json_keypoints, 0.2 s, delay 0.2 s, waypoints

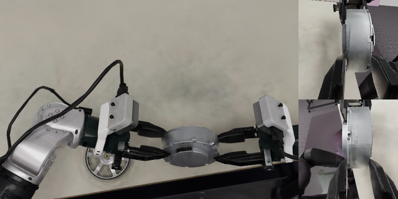R 242 -105 111, 9 95 -29, 98 -14 -16, 29. L 257 -14 122, -18 -94 -29, -98 15 15, 29. Camera 70 30 692, 43 -5 -90, -11 -99 0
{"right": {"points": [230.9, -219.1, 146.6, 217.9, -101.5, 115.1, 265.7, -108.4, 107.5]}, "left": {"points": [278.9, 98.7, 156.3, 232.7, -10.5, 125.5, 280.9, -17.6, 118.1]}}

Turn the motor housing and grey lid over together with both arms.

{"right": {"points": [223.0, -215.8, 152.4, 240.0, -107.8, 102.1, 259.4, -110.9, 105.9]}, "left": {"points": [265.8, 94.6, 160.3, 247.8, -14.0, 111.5, 267.2, -17.1, 115.3]}}
